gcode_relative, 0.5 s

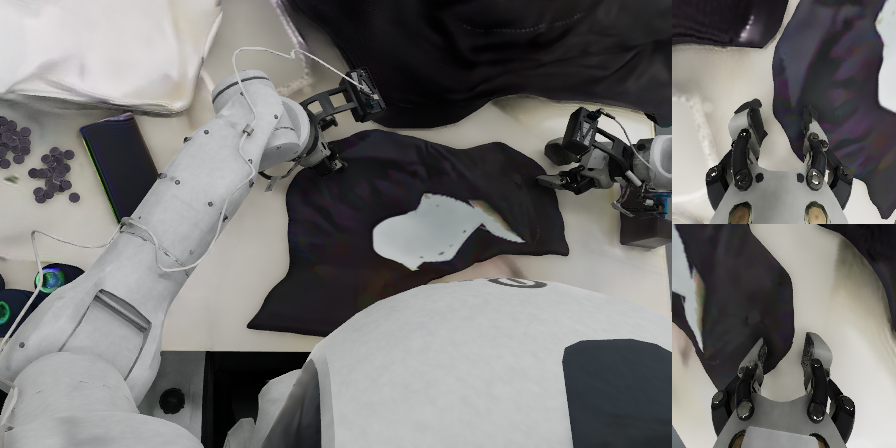R 367 -407 20, 17 53 -83, 88 -46 -11, 51. L 378 -22 23, 15 -59 -80, -92 -38 10, 51. Camera 110 203 858, 17 -26 -95, -3 -96 26

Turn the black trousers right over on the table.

T1 G91 G1 X0.0 Y0.4 Z0.3 A0.0 B0.0 C0.0 S50.2
T2 G91 G1 X0.5 Y0.3 Z0.2 A0.0 B0.0 C0.0 S50.5
